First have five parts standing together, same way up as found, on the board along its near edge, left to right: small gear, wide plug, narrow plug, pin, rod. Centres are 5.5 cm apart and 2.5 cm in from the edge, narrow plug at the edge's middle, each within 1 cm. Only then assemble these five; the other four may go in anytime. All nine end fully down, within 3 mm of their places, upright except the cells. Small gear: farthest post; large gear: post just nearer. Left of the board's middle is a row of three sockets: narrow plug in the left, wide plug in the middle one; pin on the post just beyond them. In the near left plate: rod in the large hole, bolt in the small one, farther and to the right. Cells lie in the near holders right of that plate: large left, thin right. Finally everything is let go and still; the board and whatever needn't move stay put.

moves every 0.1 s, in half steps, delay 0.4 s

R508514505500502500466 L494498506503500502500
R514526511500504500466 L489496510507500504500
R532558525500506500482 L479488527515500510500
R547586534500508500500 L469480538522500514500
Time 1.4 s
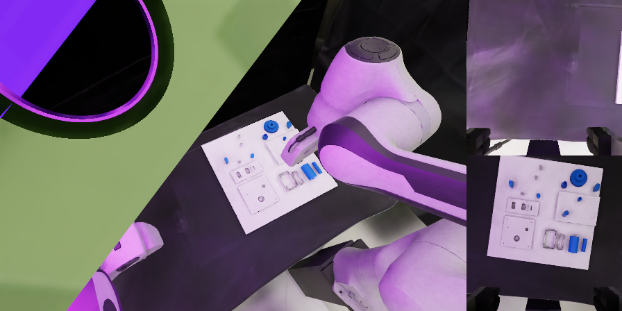C563 R548627319502600499583499556078e613541225 L445625253497600501584502554078e508541155

R564622545498506499505 L459466550531500519500
R574646551499504497500 L452458557535500524500
R575662554498504496500 L446444563540498527500
R573672553498504496500 L443434565543498529500
R566676549498504496500 L442420563546498531500
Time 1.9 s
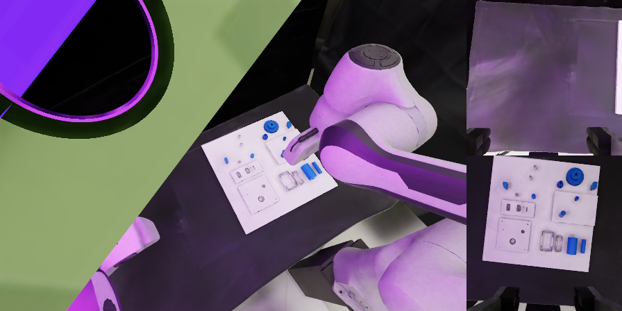C563 R553635323500600500585500553045e610539229 L442621259491599511584502554078e508541155

R561678545496502495500 L443412561548500532500
R549668538496502495500 L447404554549500535500
R539658532496502495500 L451402547547500534500
R527634524495502497500 L459404538544500532500
R518612523495504497500 L465406530542500531500
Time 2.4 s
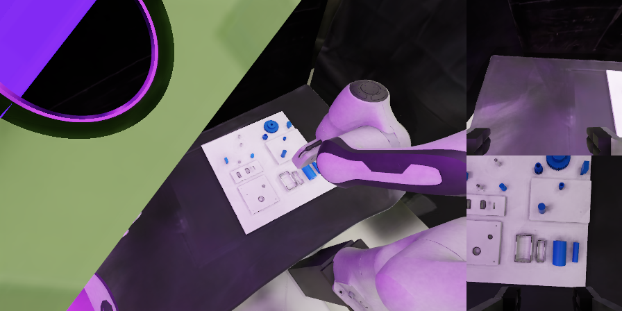C563 R565662331499600501588500548043e599535249 L432608272472588540584502555078e509541156

R511586521498504496500 L470416521535500527500
R503568518499504497500 L476426516532500525500
R499552513 L481446507522500518500
R500540512 L486462503517500515500
R503528511 L488480500508500510500
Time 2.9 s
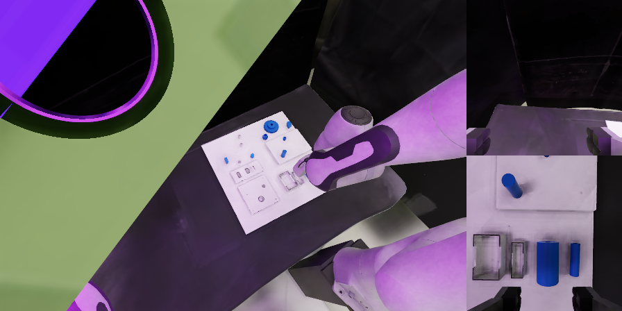C563 R570684334500600500589500545043e586537275 L425588280457564563583501556078e509541156

R503520511 L491492499503500507500
R502516508 L492500497
R502512508 L492502497
R501512506 L494502499
R503512507 L494502499
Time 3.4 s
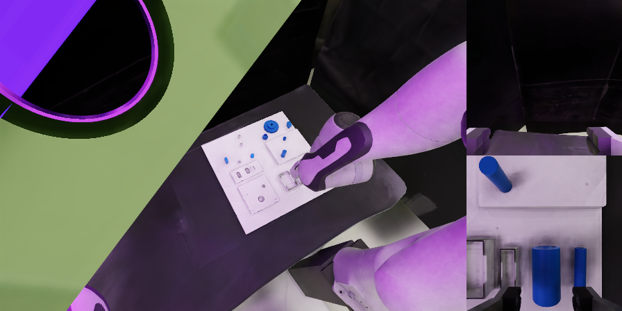C563 R570689334501600499590499544043e582541284 L424581282452553570583501556078e509541156

R501512506 L494502499
R501510506 L496504500
R501506503 L497504501
L499504502
L499504502
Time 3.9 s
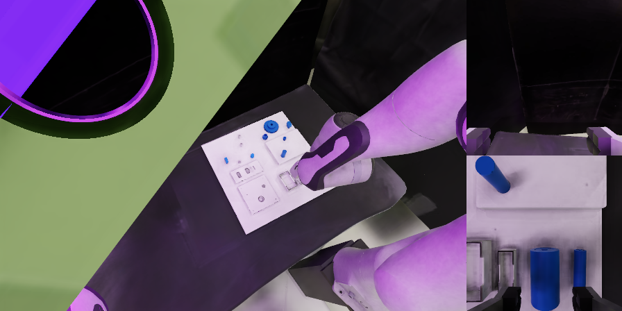C563 R570690335501600500590500544043e582541285 L423580282451553570583502556078e509541156

L499504502
R500496500
hold
hold
hold
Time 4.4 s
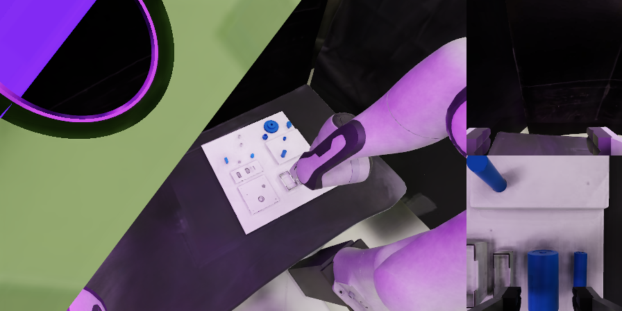C563 R570691335501600499590499544043e581542287 L423580282451552570583503556078e509541156

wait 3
R496506500
R492516502
R492528502500498500500
R494538501
R499540502
R501538503
R501530503
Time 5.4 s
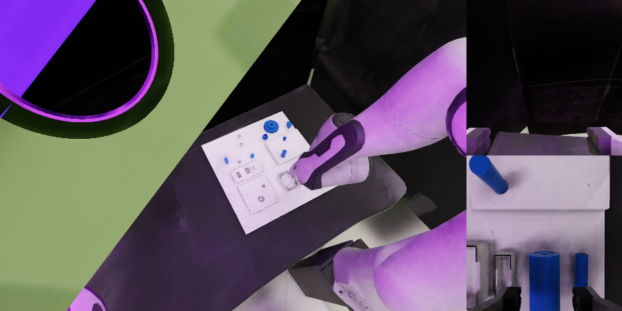C563 R570692336500600500590500544043e581543288 L423581282451553570583503556078e509541156

R500520504
R500514504
R500512504
R499510502
R499510502
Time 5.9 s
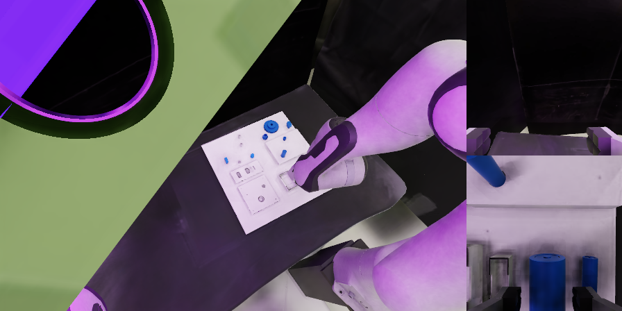C563 R570696335501600500589499545043e580545292 L423581282451553570583503556078e509541156

R500508500
R500506500
hold
hold
hold
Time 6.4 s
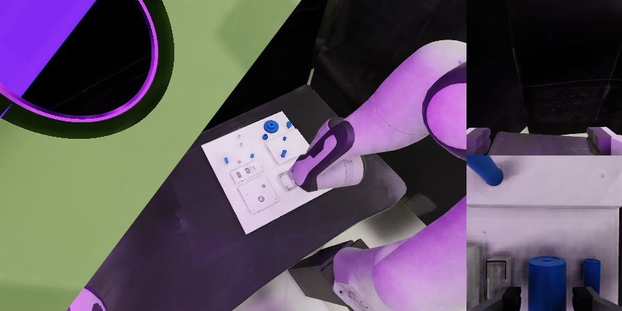C563 R569697336501600499589499545043e579546293 L423581282451553570583503556078e509541156

hold
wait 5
R500496500500500500481
R500496500500500500481
R500496500500500500493
R500496500500500500493
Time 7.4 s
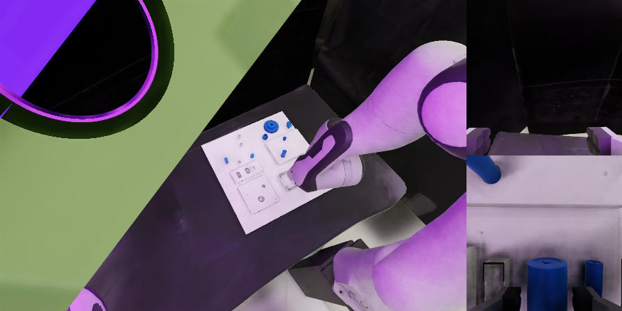C563 R569698336501600499589499545043e579546294 L423581282451553570583503556078e509541156

R500496500500500500493
hold
hold
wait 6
R500486496
R500470496
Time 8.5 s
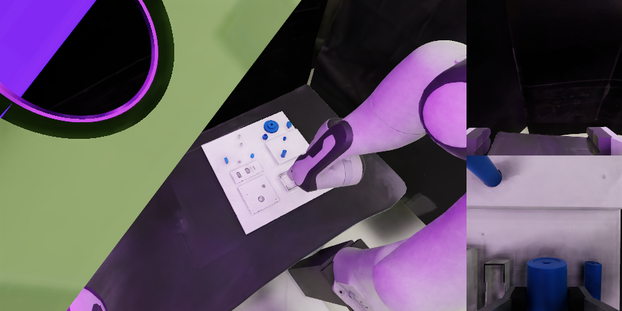C563 R569697336501600500589499545032e579546293 L423581282451552570583503556078e509541156

R481444488
R461422480
R428430464
R403446451
R404472447
R416492450
R443512462
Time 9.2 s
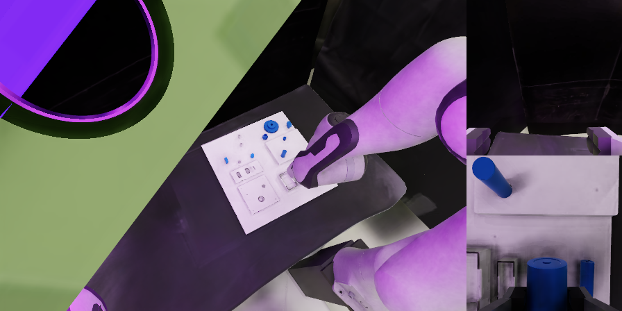C563 R565689336501600499589500546032e579542286 L423581282451552570583503556078e509541156

R464524475499506497490
R482534484499506497490
R491542492501506498490
R495544497501506498490
R497542501
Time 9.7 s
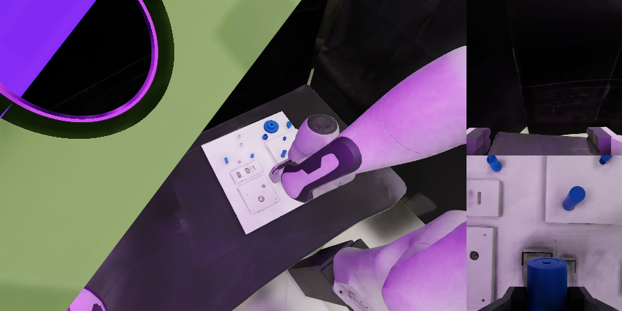C563 R550686329500600499589500546032e577539278 L423581282451552570583503556078e509541156

R498540503
R496538507
R495536508
R494536510
R494536510
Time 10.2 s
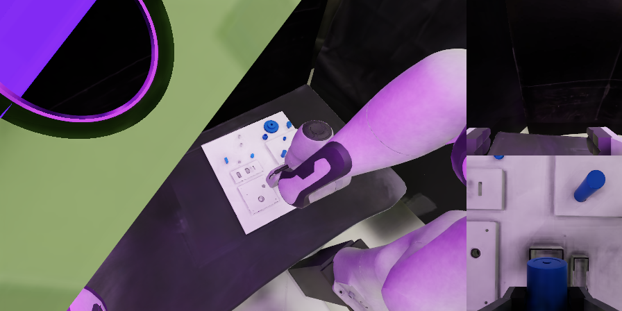C563 R550690326501600499589500545031e574541281 L423581282451552570583503556078e509541156

R494534510
R494532510
R495530508
R495526508
R496524507
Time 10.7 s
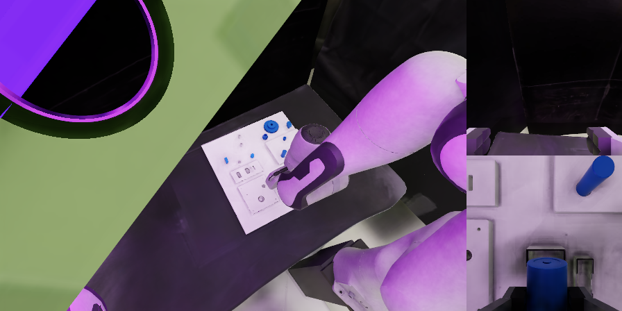C563 R550693326501600499590500545032e572543284 L423581282451552570583503556078e509541156

R495520508
R495518508
R494518506
R496518507
R496516507
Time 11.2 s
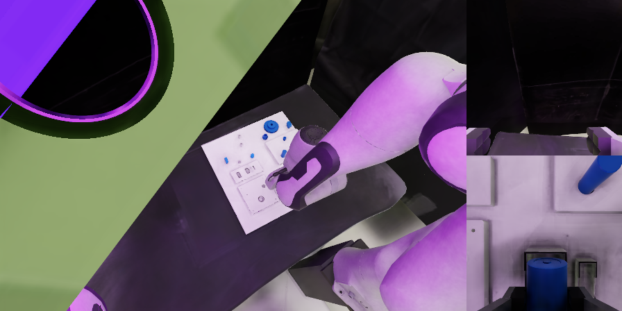C563 R550694327501600499590500544032e571544286 L423581282451552570583503556078e509541156

R497512505
R498508503
hold
hold
R500494500
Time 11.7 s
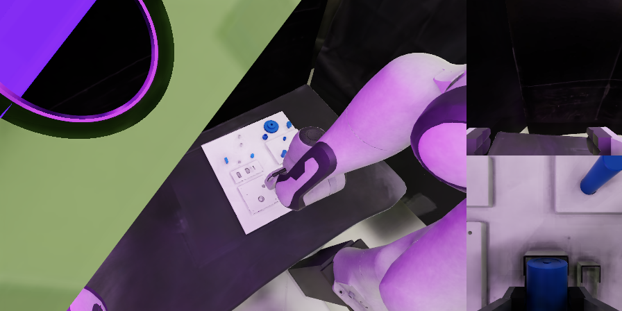C563 R549696327501600499590500544032e570545288 L423581282451552570583503556078e509541156

R500494500
R500494500
R500494500
R500494500
R500494500
R500494500
R500494500
R500494500
R500494500
R500494500
R500494500
R500496500
R500482500500500500514
R500468500500500500507
R506436501500500500505
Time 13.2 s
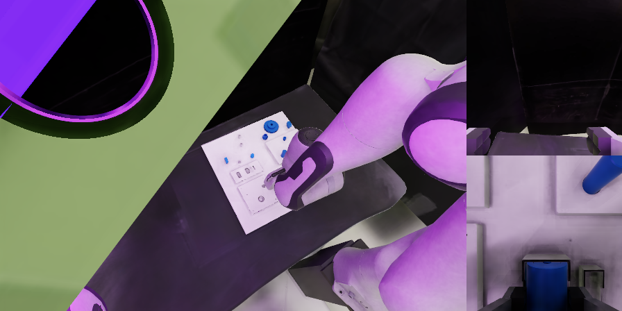C563 R549697328501600499590500544032e570546288 L423581282451552570583503556078e509541156

R514414497498500499495
R556416509
R596428520
R632460533
R652490541495496497500
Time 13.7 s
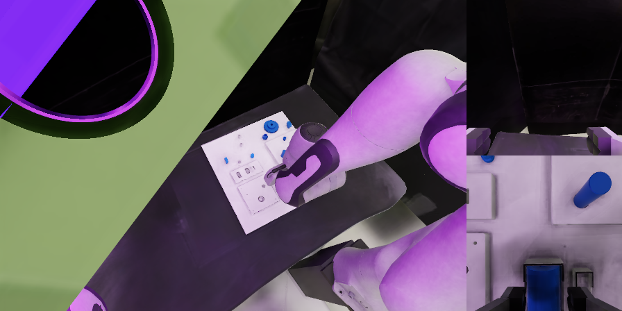C563 R549690331500600501590500543036e574543284 L423581282451552570583503556078e509541156

R638526537496494495496
R616554530494494494500
R572572517493494496500
R540584511494494494500
R515582507494494494500
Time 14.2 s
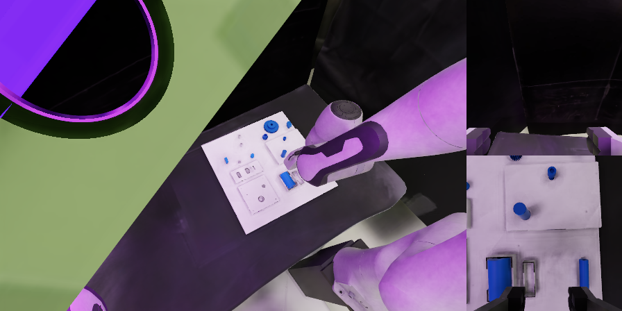C563 R569680339499600502591500541035e585538276 L423581282451552570583503556078e509541156

R504578505496494495500
R502566504496494495500
R505556503496494495500
R507544504496494495500
R505536503497494498500
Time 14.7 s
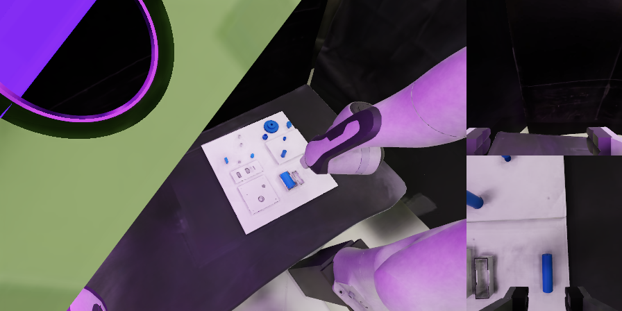C563 R578687341499600501592500540030e584540284 L423581282451553570583503556078e509541156

R505530503497494498500
R503528502497494498500
R504526500497494498500
R504526500497494498500
R504524500
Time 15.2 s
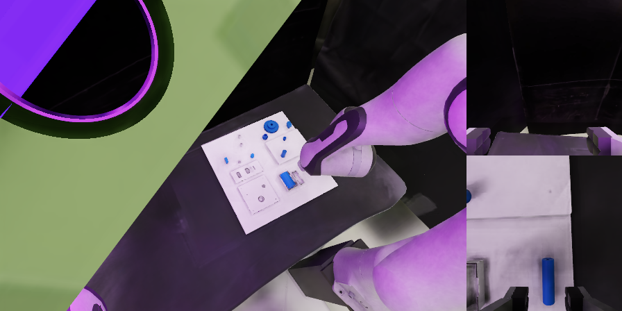C563 R578691341500600501591500540030e582543289 L423581282451553570583503556078e509541156

R504520500
R502512501
R499504502
hold
R500494500
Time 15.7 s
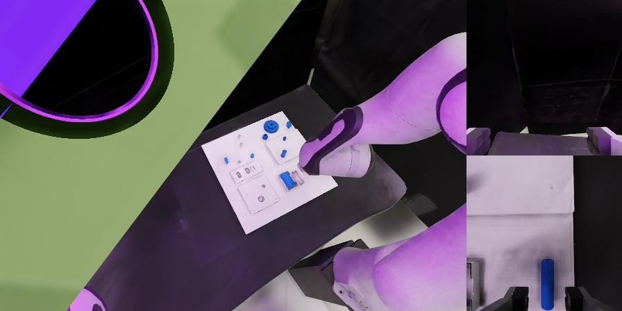C563 R578694341500600499591500543030e582544292 L423581282451553570583503556078e509541156

R500494500
R501494498
R501494498
R499494497
R499494497
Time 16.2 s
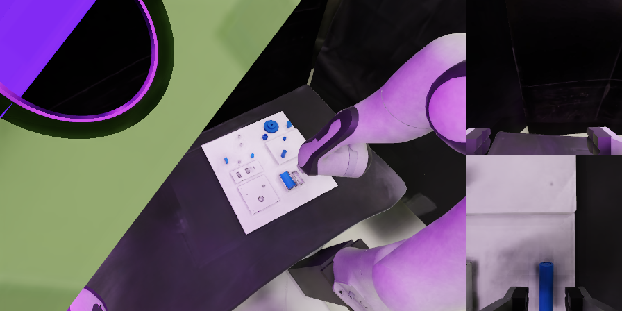C563 R578695342501600499590500543030e581546293 L423581282451553570583503556078e509541156

R499494497
R499494497
R499496497
R500496496
R501498494
R501498494
R501514494
R501526494
R502532497
R504536500
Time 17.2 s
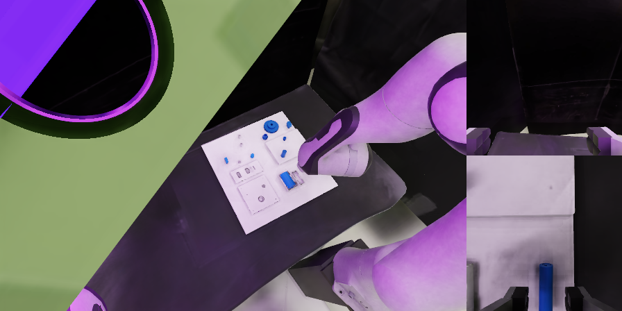C563 R578694342501600500590500543030e582545293 L423581282451553570583503556078e509541156

R503534502
R501528506
R500522507
R499518509
R498518511
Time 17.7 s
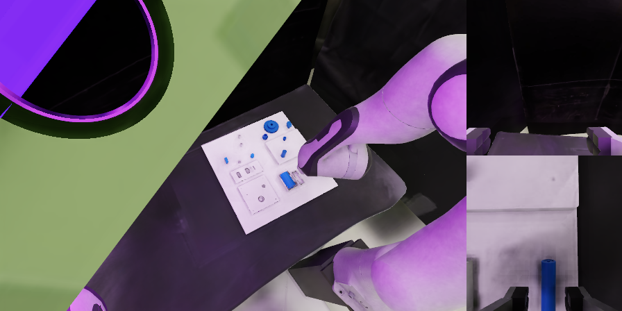C563 R579696340500600499591500542030e582546295 L423581282451553570583503556078e509541156

R498518511
R499516509
R499514509
R500510507
R500504504
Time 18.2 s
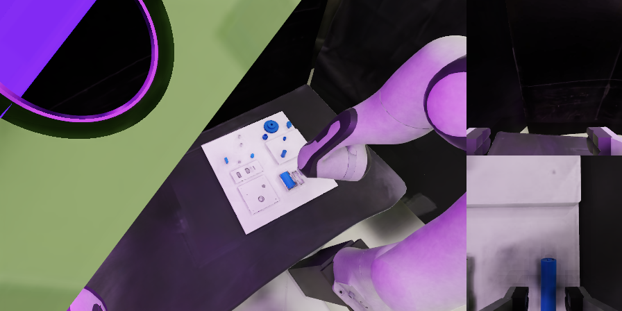C563 R579698340500600499590500543030e582547296 L423581282451553570583503556078e509541156

hold
hold
R500496500
R501496498
R501496498
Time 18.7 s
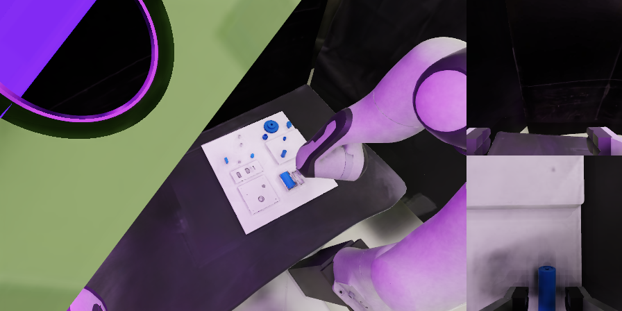C563 R579700341501600499590500543030e581549299 L423581282451553570583503556078e509541156

R499496497
R499496497
R499496497
R501496498
R501496498501500498477
R501496498501500498477
R499496497500500500490
R499496497500500500495
R499496497500500500495
R499496497500500500495
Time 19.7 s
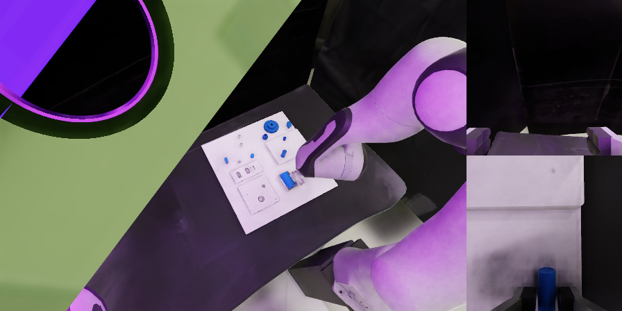C563 R579700342501600499590500543013e581549299 L423581282451553570583503556078e509541156

R500496496
R500498496
hold
hold
hold
hold
